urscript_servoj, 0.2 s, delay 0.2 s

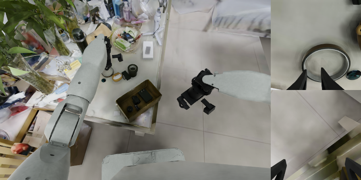R joints -63 -67 97 120 60 54 51, 391 -242 519, 0 0 -100, -50 87 -1, 89. L joints 35 13 -27 -61 -71 21 91, 687 183 453, -1 8 -100, -100 -8 0, 22. Torso joints -611. Base. Head -6 63. Camera 162 52 1158, 44 -5 -90, -10 -100 1
servoj([-1.1041, -1.1683, 1.6917, 2.0938, 1.0429, 0.9483, 0.8957]) # right
rq_move(2) # right
servoj([0.6193, 0.2189, -0.4728, -1.0600, -1.2310, 0.3663, 1.5903]) # left
rq_move(193) # left
set_torso([-0.611])
set_base([0.000, 0.000, 0.0000])
set_head([-0.1026, 1.1065])

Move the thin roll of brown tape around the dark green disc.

rq_move(0) # right
servoj([0.6934, 0.2074, -0.5607, -0.9857, -1.2196, 0.3445, 1.5840]) # left
rq_move(191) # left
